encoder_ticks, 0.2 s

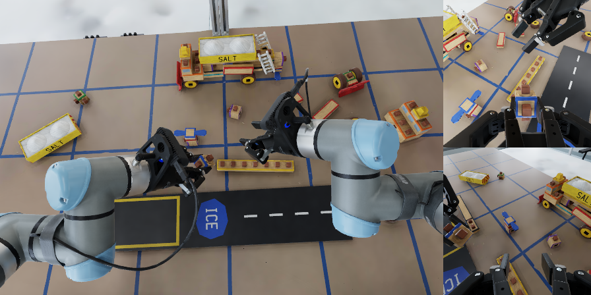R joints 92 -85 133 -172 -55 -42, 500 -71 182, 43 59 -69, 81 -58 1, 51. L joints -95 -88 -138 -15 56 46, 430 49 174, 34 -59 -73, -87 -50 -1, 32. Camera 197 -27 807, 40 4 -92, -3 -100 -6
3092,1086,3556,90,1424,1569,51,963,1044,483,1872,2691,2568,32

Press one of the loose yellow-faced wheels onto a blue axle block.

3029,1148,3458,240,1304,1504,50,963,1044,483,1872,2691,2568,0
